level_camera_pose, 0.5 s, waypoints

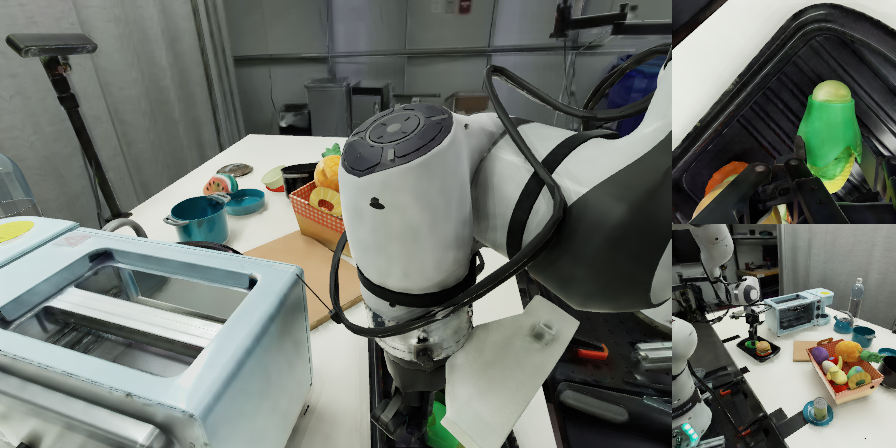R 92 401 262, 17 98 11, -72 20 -66, 42. Camera 431, -2 49 87, 100 4 0
R523600315517598511428520434042

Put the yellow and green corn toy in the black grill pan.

R523600316517598511428520434062
